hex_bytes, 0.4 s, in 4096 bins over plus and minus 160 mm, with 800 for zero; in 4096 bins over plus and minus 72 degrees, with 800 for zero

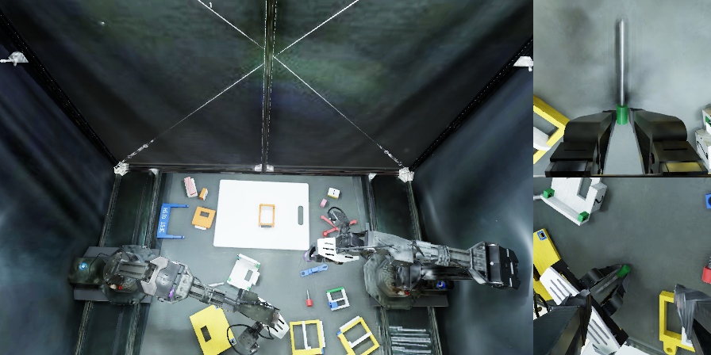R 171 1012 198, -52 85 -1, 85 52 0, 46. L 42 1231 51, 4 100 4, -75 1 66, 13. Camera 1254, 2 91 42, 100 -3 0

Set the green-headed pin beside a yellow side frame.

80C8028047FF7FD80742C8087F8810800800800FFF
